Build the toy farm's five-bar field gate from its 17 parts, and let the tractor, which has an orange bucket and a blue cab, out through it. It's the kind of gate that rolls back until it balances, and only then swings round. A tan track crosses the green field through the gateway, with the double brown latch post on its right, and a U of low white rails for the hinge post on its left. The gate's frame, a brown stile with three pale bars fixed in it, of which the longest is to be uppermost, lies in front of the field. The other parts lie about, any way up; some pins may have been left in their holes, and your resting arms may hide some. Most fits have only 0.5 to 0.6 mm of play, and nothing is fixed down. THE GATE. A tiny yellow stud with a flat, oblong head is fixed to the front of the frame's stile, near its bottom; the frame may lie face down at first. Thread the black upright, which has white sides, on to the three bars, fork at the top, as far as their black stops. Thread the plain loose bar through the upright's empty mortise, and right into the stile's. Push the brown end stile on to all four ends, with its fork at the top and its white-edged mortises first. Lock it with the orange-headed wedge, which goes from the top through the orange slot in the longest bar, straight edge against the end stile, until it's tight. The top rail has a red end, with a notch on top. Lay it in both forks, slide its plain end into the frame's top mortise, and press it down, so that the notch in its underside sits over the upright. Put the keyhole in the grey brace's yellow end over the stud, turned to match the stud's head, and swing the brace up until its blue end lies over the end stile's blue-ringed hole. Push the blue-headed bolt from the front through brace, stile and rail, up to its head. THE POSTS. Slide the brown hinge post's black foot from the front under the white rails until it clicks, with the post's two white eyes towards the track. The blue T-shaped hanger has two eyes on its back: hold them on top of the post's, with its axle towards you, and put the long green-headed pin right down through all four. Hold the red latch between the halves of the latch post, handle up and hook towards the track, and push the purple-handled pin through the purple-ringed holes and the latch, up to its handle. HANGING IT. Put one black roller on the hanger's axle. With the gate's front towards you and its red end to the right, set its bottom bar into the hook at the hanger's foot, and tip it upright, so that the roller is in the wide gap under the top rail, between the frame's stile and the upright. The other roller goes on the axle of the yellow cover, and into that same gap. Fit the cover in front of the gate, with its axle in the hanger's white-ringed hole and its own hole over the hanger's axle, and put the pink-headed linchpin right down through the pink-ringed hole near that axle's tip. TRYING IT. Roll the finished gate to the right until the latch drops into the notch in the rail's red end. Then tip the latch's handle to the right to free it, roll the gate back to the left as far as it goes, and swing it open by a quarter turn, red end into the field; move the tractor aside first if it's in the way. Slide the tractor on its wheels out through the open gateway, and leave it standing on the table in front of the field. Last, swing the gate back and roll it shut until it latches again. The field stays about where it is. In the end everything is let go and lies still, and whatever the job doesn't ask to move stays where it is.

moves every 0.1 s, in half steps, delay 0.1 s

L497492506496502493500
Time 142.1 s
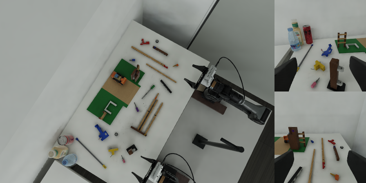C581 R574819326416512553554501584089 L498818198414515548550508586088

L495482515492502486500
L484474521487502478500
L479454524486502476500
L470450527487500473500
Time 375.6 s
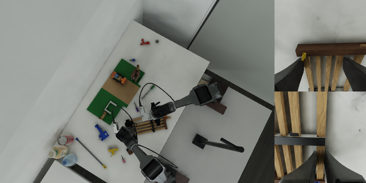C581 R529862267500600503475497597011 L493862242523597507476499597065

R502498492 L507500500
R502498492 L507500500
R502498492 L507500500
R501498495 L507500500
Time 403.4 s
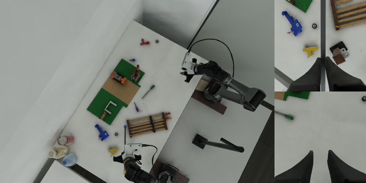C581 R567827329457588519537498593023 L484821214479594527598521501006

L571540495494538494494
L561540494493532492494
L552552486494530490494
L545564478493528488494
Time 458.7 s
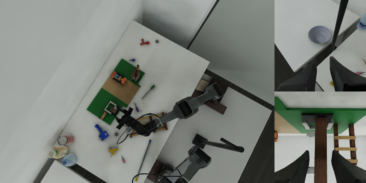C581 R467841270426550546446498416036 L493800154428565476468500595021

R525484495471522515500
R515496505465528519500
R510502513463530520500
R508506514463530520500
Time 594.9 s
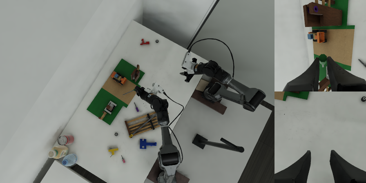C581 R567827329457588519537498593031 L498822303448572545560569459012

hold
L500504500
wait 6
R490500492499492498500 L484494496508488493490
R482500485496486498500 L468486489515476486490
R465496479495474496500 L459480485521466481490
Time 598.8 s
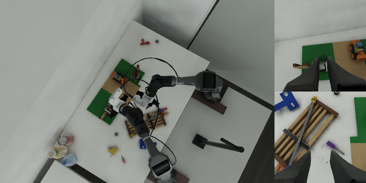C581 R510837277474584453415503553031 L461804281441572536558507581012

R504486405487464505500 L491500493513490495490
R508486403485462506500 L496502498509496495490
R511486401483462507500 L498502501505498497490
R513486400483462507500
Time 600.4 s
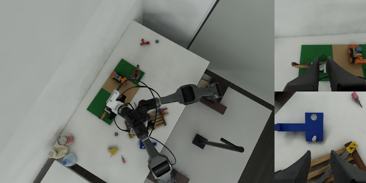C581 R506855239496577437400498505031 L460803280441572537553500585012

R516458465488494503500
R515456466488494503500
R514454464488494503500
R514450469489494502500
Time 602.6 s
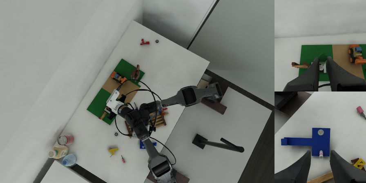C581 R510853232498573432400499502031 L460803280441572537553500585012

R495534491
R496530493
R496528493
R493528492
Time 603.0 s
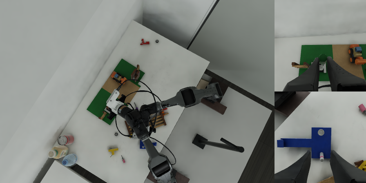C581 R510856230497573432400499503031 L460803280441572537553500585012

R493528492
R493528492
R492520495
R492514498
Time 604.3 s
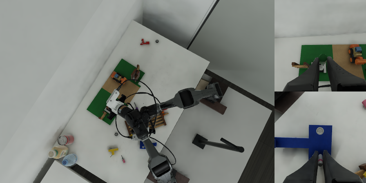C581 R509860229497573432400499504006 L460803280441572537553500585012

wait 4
R501488502500500500495
R504474502501498497495
R499448505499502503495
R494422506497504506495
R476402503495510519495
R461398500497518530495
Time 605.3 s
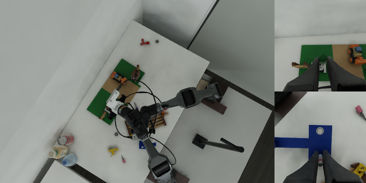C581 R508854229493573433400495505006 L460803280441572537553500585012

R443416506499524538495
R434434514501530541495
R432454522504532539495
R429464525505532541495
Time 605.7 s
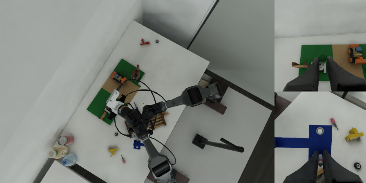C581 R499842230471570435404475516006 L460803280441572537553500585012

R429466533507534540495
R427466538508536542495
R433478548512536537495
R437492555516538535495
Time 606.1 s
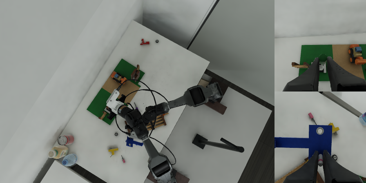C581 R489840234449566445414456528006 L460803280441572537553500585012

R442494562519538535495
R444490566520536537495
R447476571522536541495
R449466574523536542495
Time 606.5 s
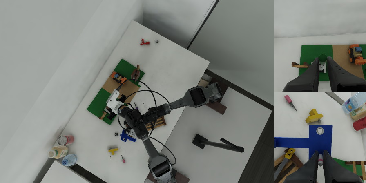C581 R482842242431561461428441536006 L460803280441572537553500585012

R452454577524536544495
R457442576525536546495
R462426573527532549495
R467414570528532551495
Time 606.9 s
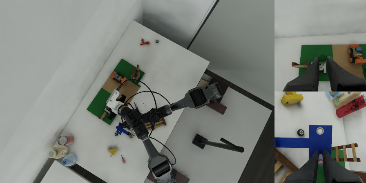C581 R477842252417552481445427540006 L460803280441572537553500585012

R474418566527528547495
R481426562527526542495
R487436561528524539495
R491440559527524538495
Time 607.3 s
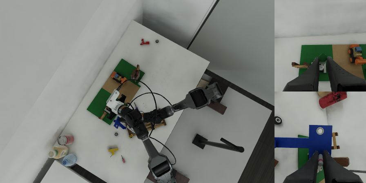C581 R475837260408540497462415536006 L460803280441572537553500585012

R493444555527522538495
R495446554530522538495
R497454550530520536495
R500458547534518534495
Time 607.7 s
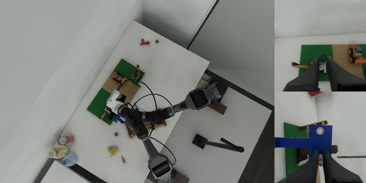C581 R475834268405530511475408531006 L460803280441572537553500585012

R501460537532514530495
R501460530530512531495
R500462523529510529495
R501464521528508528495
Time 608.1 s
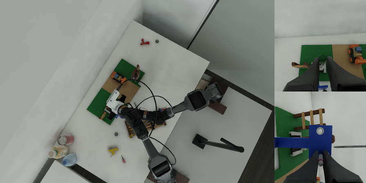C581 R476835273405523520481404523006 L460803280441572537553500585012

R499466519528506528495
R500466516528504528495
R498466513528502528495
R498468508527500526495
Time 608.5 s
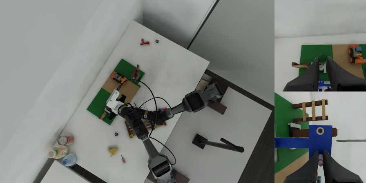C581 R478839276406518527486402515007 L460803280441572537553500585012

R496468509525500527495
R494466510524500525495
R492460507521500525495
R491458505520498526495
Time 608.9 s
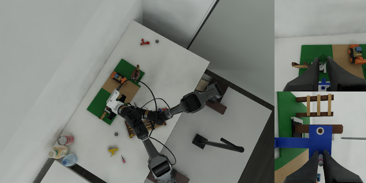C581 R478842278406515530487401508007 L460803280441572537553500585012

R489458504521498527495
R489452502518498527495
R486452504516498528495
R481452507515498526495
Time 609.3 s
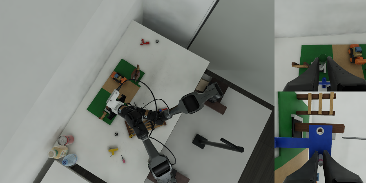C581 R478843279406512531489401504007 L460803280441572537553500585012

R479452508515498526495
R483452507514498524495
R487452505513498522495
R490452503513498522495
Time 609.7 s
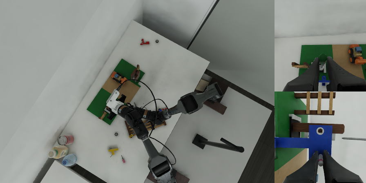C581 R477843279405509531491400503007 L460803280441572537553500585012

R490452503513498522495
R490452503513498522495
R490452503513498522495
R490454503512498521495
R492454507509500520495
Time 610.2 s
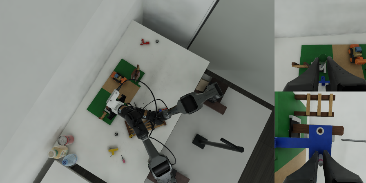C581 R476843278405508530492400501007 L460803280441572537553500585012

R492456510508502518495
R493456511507502519495
R493456511507502519495
R493458511506502518495
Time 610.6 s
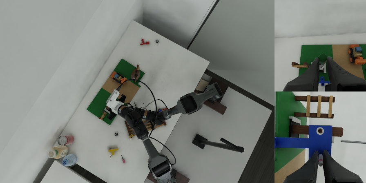C581 R476842278405507529493400499007 L460803280441572537553500585012

R494458513505504516495
R496460514502504515495
R495460515502504515495
R495460515502504515495
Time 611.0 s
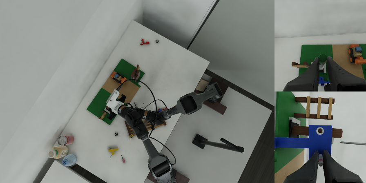C581 R476842278404505528494400498006 L460803280441572537553500585012

R497462515501506513495
R497464515501506513495
R499466514503506512495
R500468516503506512495
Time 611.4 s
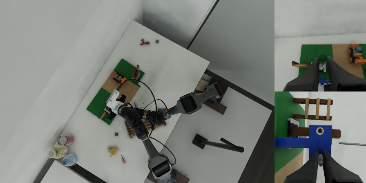C581 R475842277404505527494400498006 L460803280441572537553500585012

R502470515503506512495
R508488498
R512508477
R510512478
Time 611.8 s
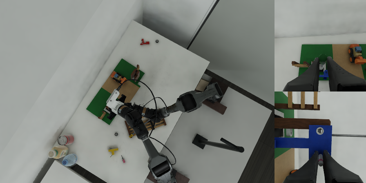C581 R474836283405498532501400498006 L460803280441572537553500585012

R509510483
R507508491
R504506500
R504504502
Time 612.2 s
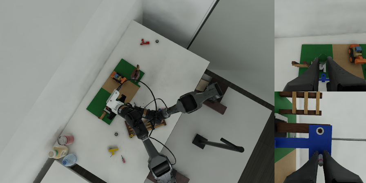C581 R475837280405499530500400497006 L460803280441572537553500585012

hold
hold
hold
R499496503
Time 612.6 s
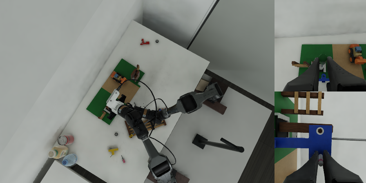C581 R475838280405499530500400497006 L460803280441572537553500585012

R499494503
R501494502
R499492503
R499492503
R490494503
R480496505499502503495
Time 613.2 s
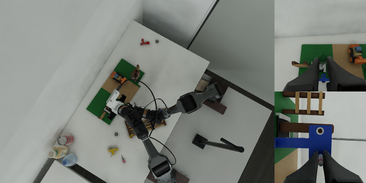C581 R475838280405500530499400497007 L460803280441572537553500585012

R481494504
R480492505499502503495
R479494508
R478496510498504501495
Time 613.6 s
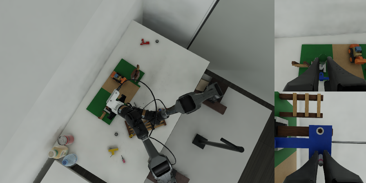C581 R472837279405498530502400498007 L460803280441572537553500585012

R479498515
R479500515500502500495
R480502517
R480502517
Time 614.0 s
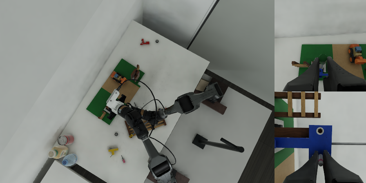C581 R470837280405496532504400498007 L460803280441572537553500585012

R484500509
R488500503
R490502499501496495495
R491502501501496495495
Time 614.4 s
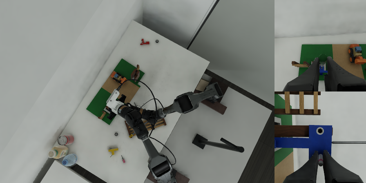C581 R469837282406495533505400498007 L460803280441572537553500585012

R491504501501496495495
R491504501499496494495
R493504500499496494495
R492508495499496494495
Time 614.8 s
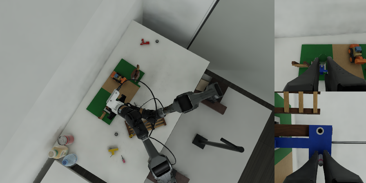C581 R468837282406494533505400497007 L460803280441572537553500585012

R495508491498496492495
R495510491498496492495
R497512490496496493495
R499510494497496495495
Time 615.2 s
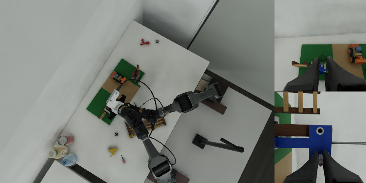C581 R468836283406495532504400496007 L460803280441572537553500585012

R500506496
hold
hold
hold
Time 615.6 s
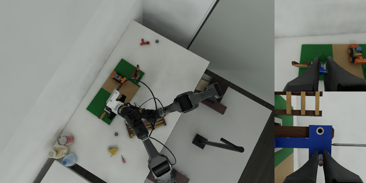C581 R468837282405497531502400497007 L460803280441572537553500585012

hold
R499504503
R500506504
R500506504
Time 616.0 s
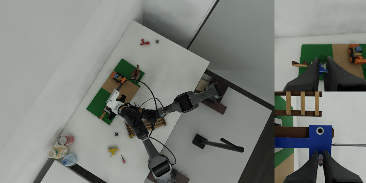C581 R467837282405497531503400498007 L460803280441572537553500585012

R500506504
R500506504
R499506503
R501506502
R501506502
R501504502
R501504502
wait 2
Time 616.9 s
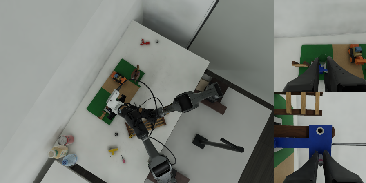C581 R467837283405497531502400498007 L460803280441572537553500585012

hold
R499502503
R499504503
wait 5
L499500498
L496502498
L496502498
hold
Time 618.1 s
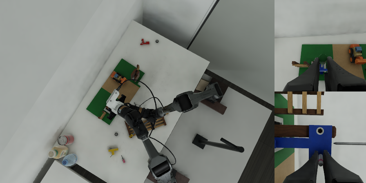C581 R467838283405497531502400498007 L459804280441572537553500585012

hold
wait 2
L501498502502502503490
L502498503503502505490
L504498502503502505490
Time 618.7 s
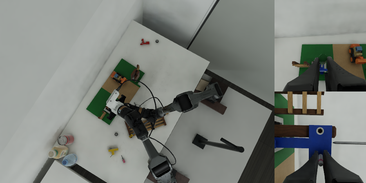C581 R467838283405497531502400498007 L459804280441572537553500585012

L501498502503502505490
hold
hold
hold
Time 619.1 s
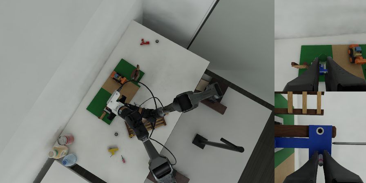C581 R467838283405497531502400498007 L460804280440570539554499584012

hold
hold
hold
hold
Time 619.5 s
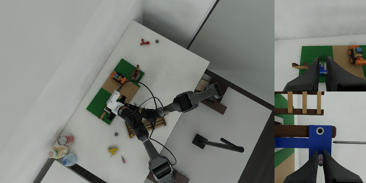C581 R467838283405497531502400498007 L459804280440570539554500584012

hold
L503502498501498497490
L505502497500494496490
L505502497500496496490
L505502497
L503500498
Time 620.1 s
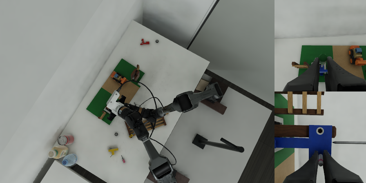C581 R467838283405497531502400498007 L459804280440570538552498585012

L503500498
L503500498
hold
hold
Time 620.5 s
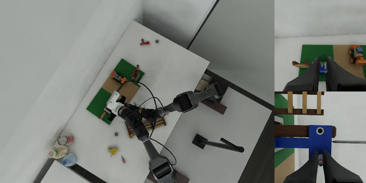C581 R467838283405497531502400498007 L459804279440571538552499585012

hold
hold
hold
hold
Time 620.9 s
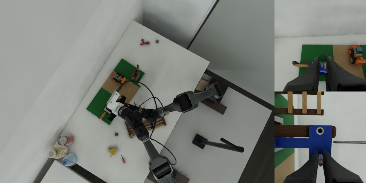C581 R467838283405497531502400498007 L460804279440571538552499585012

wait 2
L499502503
L499502505
L499502505
L498504504
L497508502
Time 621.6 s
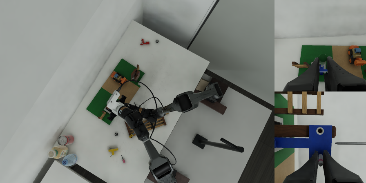C581 R467838283405497531502400498007 L460803280440570538552498585012

L498510501
L498510501
L498510501
L498510501
L498506501
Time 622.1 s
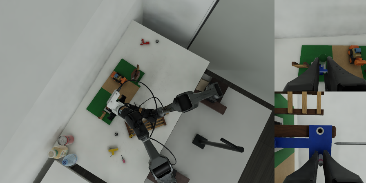C581 R467838283405497531502400498007 L460803280440570538552498585012

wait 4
L497504499
L496506498
L496510498
L497514499
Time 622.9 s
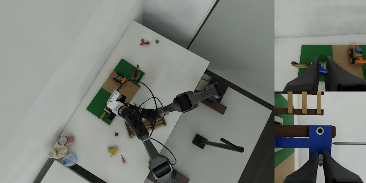C581 R467838283405497531502400498007 L460804280440571538552499585012

L498516501
L497514502
L497518499
L497522499
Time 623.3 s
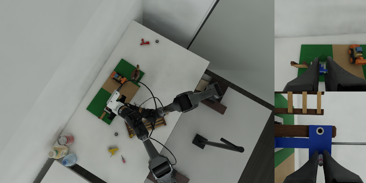C581 R467838283405497531502400498007 L459806280440571538553499585012

L497524499
L497522499
L499522498
L499522498
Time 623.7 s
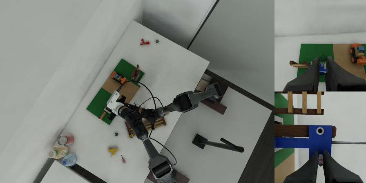C581 R467838283405497531502400498007 L459809280440571538552499585012

L499516498
L499508498
L499504498
hold
